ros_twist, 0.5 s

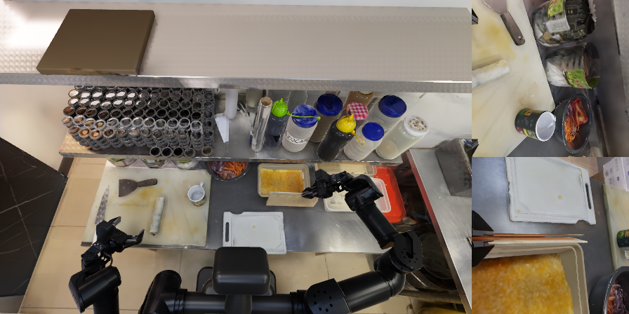R 430 -315 130, -10 68 -73, 99 1 -14, 5. L 259 428 236, 76 -32 -57, -41 -91 -3, 107. Camera 75 9 1210, 45 1 -89, 3 -100 0

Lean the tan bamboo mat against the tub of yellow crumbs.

right_twist: {linear: {x: 0.004, y: 0.001, z: -0.006}, angular: {x: 0.01, y: -0.01, z: 0.00}}
right_gripper: {position: 0.019}
left_twist: {linear: {x: 0.000, y: 0.000, z: 0.000}, angular: {x: 0.00, y: 0.00, z: 0.00}}
left_gripper: {position: 0.107}
